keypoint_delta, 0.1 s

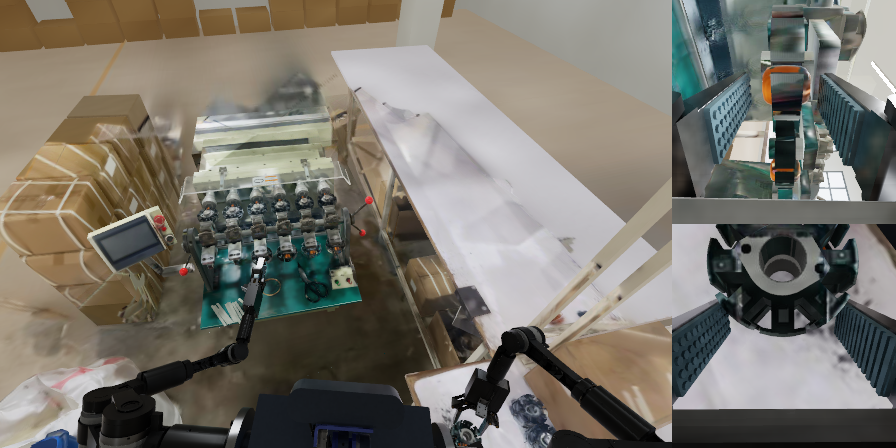R 423 1164 236, -17 91 -38, -92 -1 40, 68. L -279 1071 770, 6 0 100, 1 -100 0, 44. Camera 1297, 1 73 68, 100 -1 0

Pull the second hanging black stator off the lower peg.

R500504500468499514532500486 L499500500501544501501456501
